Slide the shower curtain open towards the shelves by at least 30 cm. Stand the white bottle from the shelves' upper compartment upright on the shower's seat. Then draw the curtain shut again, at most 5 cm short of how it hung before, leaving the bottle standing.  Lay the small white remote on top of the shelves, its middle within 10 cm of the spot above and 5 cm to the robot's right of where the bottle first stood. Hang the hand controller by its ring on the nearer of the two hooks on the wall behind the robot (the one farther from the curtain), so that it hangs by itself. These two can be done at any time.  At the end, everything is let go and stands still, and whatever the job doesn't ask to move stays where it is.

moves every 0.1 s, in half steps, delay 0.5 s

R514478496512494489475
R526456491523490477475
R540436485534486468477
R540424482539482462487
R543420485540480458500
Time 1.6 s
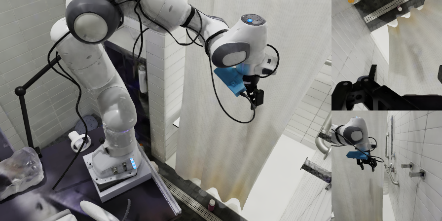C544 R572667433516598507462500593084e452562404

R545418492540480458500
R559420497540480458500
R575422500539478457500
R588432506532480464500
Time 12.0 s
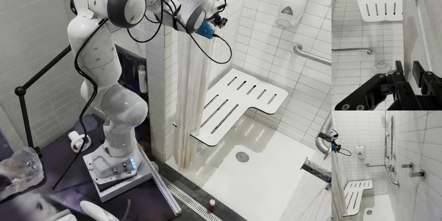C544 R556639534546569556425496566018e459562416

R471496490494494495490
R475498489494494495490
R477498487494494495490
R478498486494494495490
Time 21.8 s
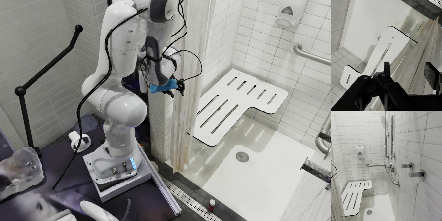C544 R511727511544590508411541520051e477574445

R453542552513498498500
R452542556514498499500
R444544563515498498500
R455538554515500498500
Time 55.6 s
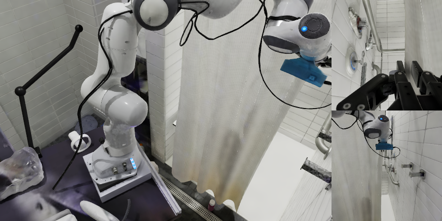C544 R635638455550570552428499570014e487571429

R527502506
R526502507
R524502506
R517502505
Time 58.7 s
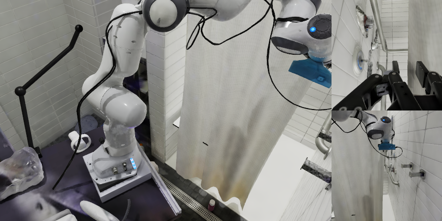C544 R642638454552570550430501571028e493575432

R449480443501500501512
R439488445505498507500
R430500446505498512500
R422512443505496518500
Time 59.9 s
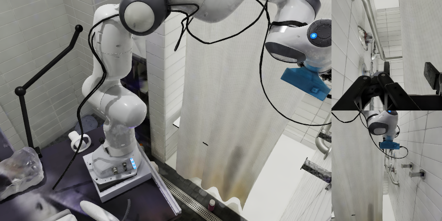C544 R626637435544574551430492571051e481567418

R444526461504502520522
R442526456505502521513
R438528455504502522500
R432534450503504524500
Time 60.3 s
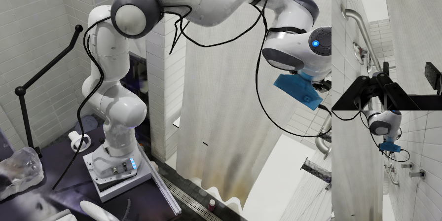C544 R616642429535578552431484571058e478566413

R447526460502504518500
R445526459504504520500
R440528457503504521500
R433532448501504525500
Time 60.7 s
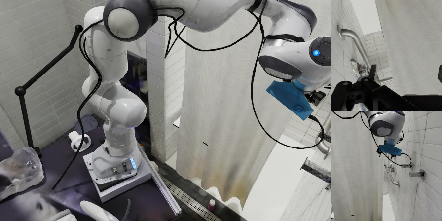C544 R607647422526581552434475571084e476565409

R448524456501504520500
R448524456501506520500
R445528453501508520500
R436534448498508523500
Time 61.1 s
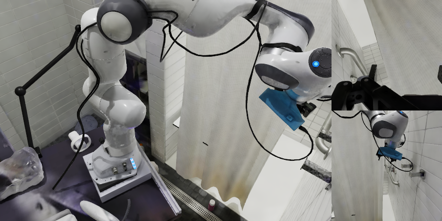C544 R598652416518583552438468572084e474564406

R449526457501506517500
R448526456500508518500
R445528453501508520500
R438532447498510523500
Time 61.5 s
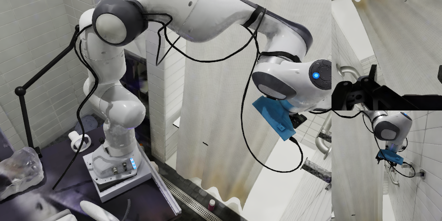C544 R589658410509585551443462573084e472564404

R451524456500508518500
R449526455498510517500
R445528453498510520500
R438532447497510521500
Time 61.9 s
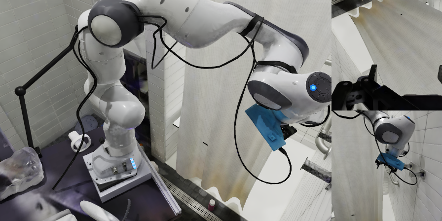C544 R581663403502587550449458575084e471564403

R451524456498510517500
R449526455498510517500
R445528453497512519500
R436532445494512522500
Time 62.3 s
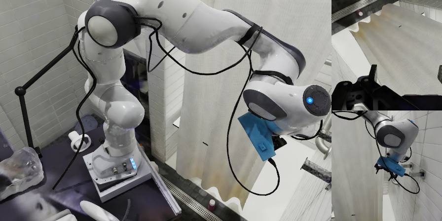C544 R572669397494587549456454577084e471564401

R449524455495510517500
R448526453495512517500
R445528451497512519500
R436534445494514522500
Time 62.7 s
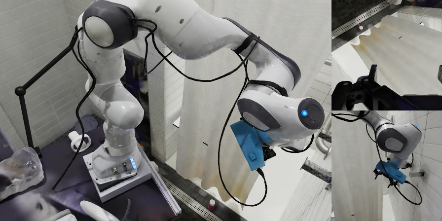C544 R563674391488587547463452580084e470564400

R449526452495512517500
R446528452494512519500
R442530451493512520500
R432536444490514523500
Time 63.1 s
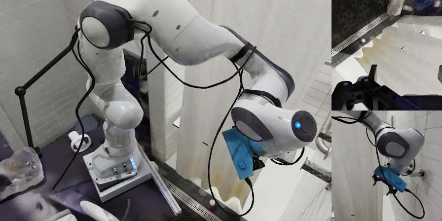C544 R554679385482587546471451582084e470564399

R446528452491512519500
R442528451491512519500
R439530448491514519500
R430534443490514520500
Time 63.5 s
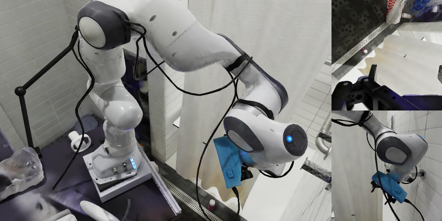C544 R545683379477586545479450584084e470564399

R445528451490514518500
R442528451490514518500
R439530448488514519500
R429536444487516521500
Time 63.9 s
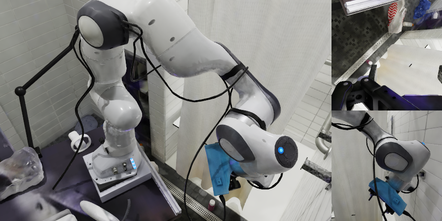C544 R535688374471585543487451586084e470564398

R442530451488514516500e527506508
R439532451487514515500
R436532451487514515500
R426534450485516516500
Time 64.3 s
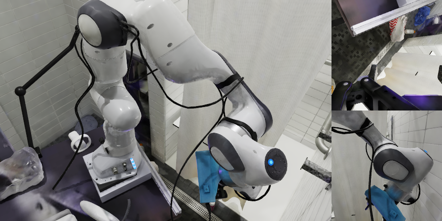C544 R526692369465584543495453588084e471565398

R441528455487514512500
R437528454485514514500
R432530453485516514500
R422534449483516517500
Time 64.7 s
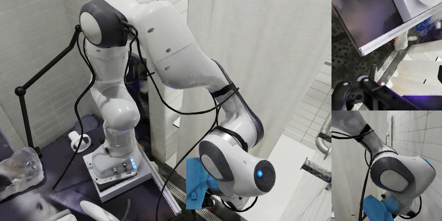C544 R515696364460582541503456590084e472565398

R435528455485514514500
R431528457485514514500
R426528460484516515500
R414530458481516515500e511504497
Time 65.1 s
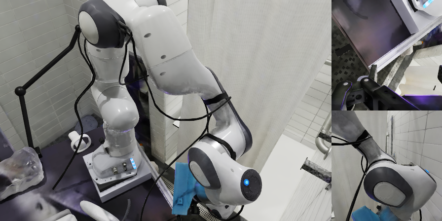C544 R505700360457581540510460591084e473565398

R429524463484514512500e508504497
R427524464485516511500
R425524467484516509500
R412528464482518511500e511504497
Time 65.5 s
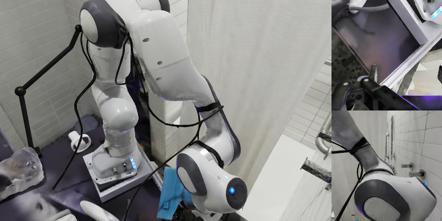C544 R495704357454580539517465592084e474565398

R427522467485516511500
R423522472484516509500
R418524472482516511500e516504501
R406526473481516512500
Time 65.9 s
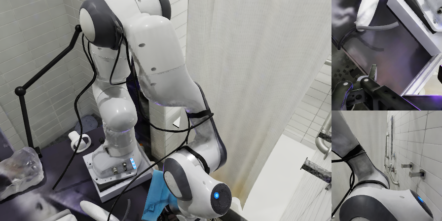C544 R484708354451579537524471593084e474566397

R424520477482514511500
R418520480481514510500
R413520484479516511500
R407522487478516510500
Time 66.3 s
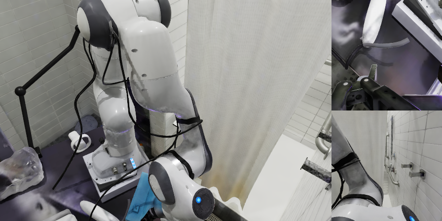C544 R473712353450579536530477593084e473566396

R421518489481514510500
R427514486482512508500
R432510483484510509500
R435508480484510509500
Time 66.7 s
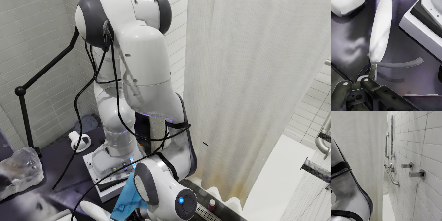C544 R462716353449579534535483592084e473566395

R439504478484510509500
R445502478485510508500
R452500476485508508500
R455500476488508508500
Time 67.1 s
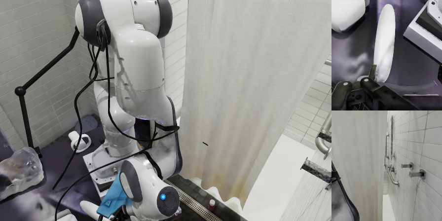C544 R453720355449580533540489591084e473566395

R456498474488508508500
R459498474488508508500
R460498475488508508500
R465498476488506508500
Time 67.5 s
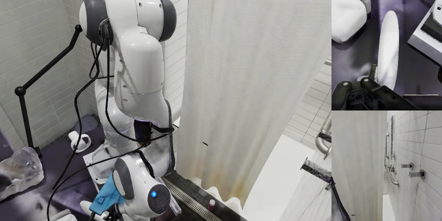C544 R447722356449580531543492590084e475566395

R470496476491504508500e518506498
R474494475491504508500e515506498
R480494474492504506500
R483494474492506506500
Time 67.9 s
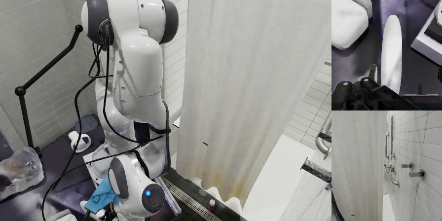C544 R444722356449580531544494589084e477567395

R484494475492506503500
R486494477493504505500
R488494481495502503500
R491494486
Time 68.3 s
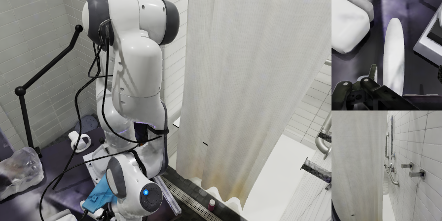C544 R442723356448580530545496589084e477567394

R494496492
R497498497
hold
hold
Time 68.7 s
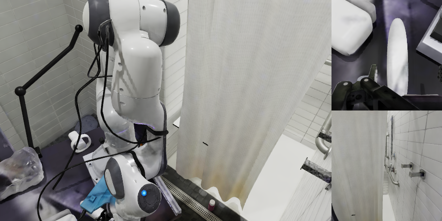C544 R441723355448580529547498588084e478567394

hold
R503500503
R506500503
R506502503
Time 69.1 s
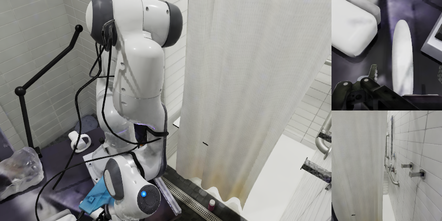C544 R440722353447580528547500588084e479568394

R507502504
R506502503
R504502504
R504502504
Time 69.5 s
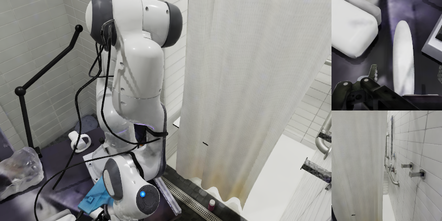C544 R439722353447580528547501588084e479568394

R504502504
R503502505
R502502504
hold
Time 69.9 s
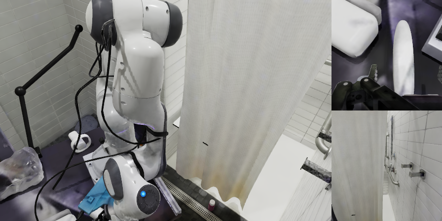C544 R439722353447580528547501588084e479568394

hold
hold
hold
hold
R493520507501502501485
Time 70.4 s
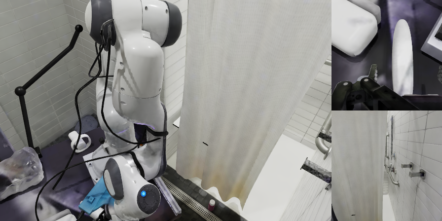C544 R440722353447580528547500589084e478567394

R488542513501502501485
R480558517499504501487
R470562516497506503500
R468546512499504504500
R465542509502502507500
R468538506502500507500
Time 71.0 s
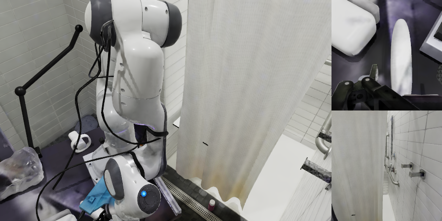C544 R440723354447580528546499589077e479568393

R472538504
R476530500
R477526498
R479524497
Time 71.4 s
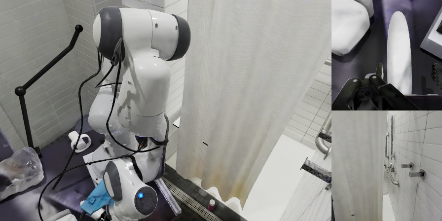C544 R439731356449581529548499588069e484572386

R481524497
R481524497
R481526497
R480526498
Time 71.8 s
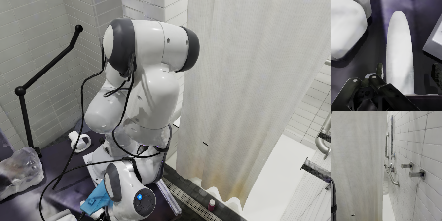C544 R437735358448580529548500588069e489576381

R483520498
R484516497
R487510496501500501460
R490508496501500501460e505512486
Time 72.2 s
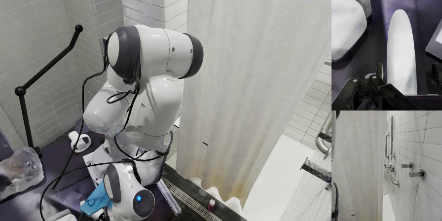C544 R436738358448580529548500588069e491579378

R490508496503500500460
R490508496503500500460
R490506496501500501460
R493502499501500501460
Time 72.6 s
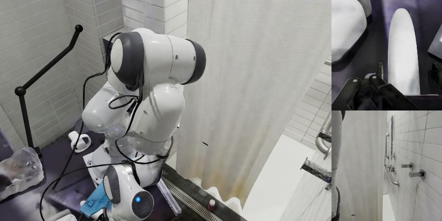C544 R435740358447580529548500588068e493581376

R494502497501498501460
R494502497501498501460
R494502497
R494502497
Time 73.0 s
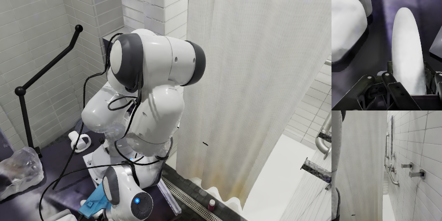C544 R435740358448580529549500587043e492581375

R494502497
R494502497
R496502499
R496502499
R496502499
R496502499
R496502499
R496502499
R496502499
R496502499
R496502499
R496502499
R496502499
R496502499
R496502499
R498454496
R503406494
R514364491
R541342499501502499490e379386695
R578348503501504499490e408412699
R602352500504504504490e441442689
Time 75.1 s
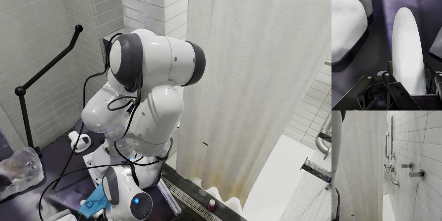C544 R434740358448580529548500587043e492581376

R594382503506502505490e462464651
R609398498505496507490e480480627
R621414490505492510490e491490597
R617432489503488511490
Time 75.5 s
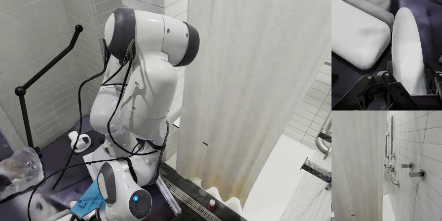C544 R431725350443578525546505589043e488573389

R578456497502492513490
R568472508502494513490
R573482517504492514490
R589488523502488515490
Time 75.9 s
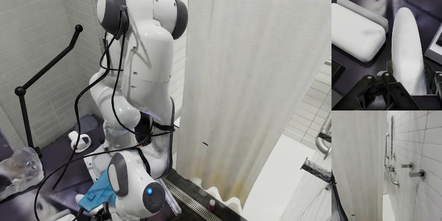C544 R442712349441577526546505589043e483568405

R578492524502492513490
R580496531502490510490
R579498538505488510490
R588500546505486510490
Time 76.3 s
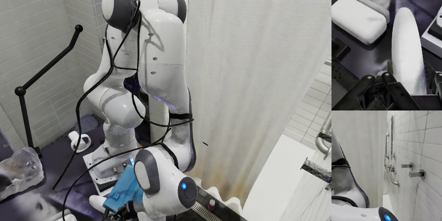C544 R455705346436574521538506592043e484568412

R572500543505490507490
R571502547505488507490
R570504554506486508490
R576504562506482511490
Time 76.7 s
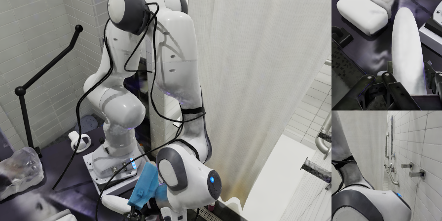C544 R466704347429569514528509596043e486569413

R560502553503488508490
R556500558502484510490
R552502562502482510490
R558504570502476513490
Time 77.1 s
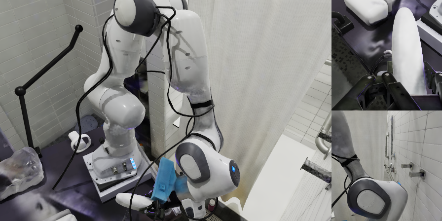C544 R478705351426567507516507598043e488570415

R543500557501482511490
R540500563499478513490e512512540
R538502569499476513490
R541506577499474513490
